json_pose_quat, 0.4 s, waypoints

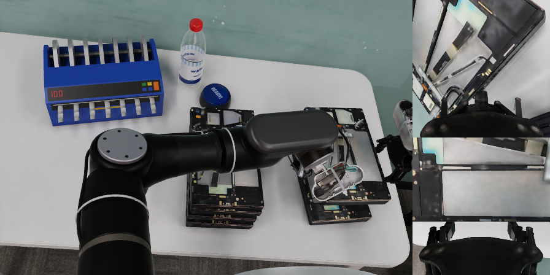R 420 -349 129, 0 18 -98, 100 1 0, 70. L 438 -176 126, 33 -40 -85, -52 68 -52, 0. Camera -4 206 932, 52 -15 -84, -7 -99 13
{"right": {"position": [0.420, -0.349, 0.129], "rotation": [0.064, -0.700, -0.708, -0.066], "gripper": 0.070}, "left": {"position": [0.438, -0.176, 0.126], "rotation": [0.096, -0.312, 0.911, -0.253], "gripper": 0.000}}

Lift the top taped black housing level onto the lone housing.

{"right": {"position": [0.418, -0.340, 0.105], "rotation": [0.070, -0.693, -0.713, -0.073]}, "left": {"position": [0.432, -0.185, 0.103], "rotation": [0.089, -0.306, 0.911, -0.260]}}
